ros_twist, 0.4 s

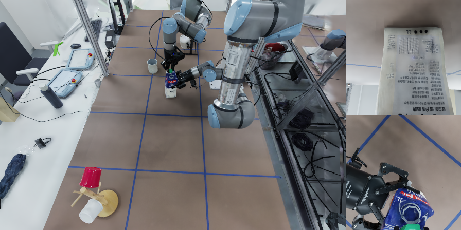R 434 193 240, 0 0 -100, 78 62 0, 34. L 436 194 117, 90 22 -37, -25 97 -3, 82. Camera 384 1125 1028, 2 -58 -81, -100 -4 0

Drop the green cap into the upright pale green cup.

right_twist: {linear: {x: 0.139, y: -0.238, z: -0.064}, angular: {x: -0.01, y: 0.01, z: -0.49}}
right_gripper: {position: 0.000}
left_twist: {linear: {x: 0.004, y: 0.027, z: 0.048}, angular: {x: -0.19, y: 0.46, z: 0.21}}
left_gripper: {position: 0.082}
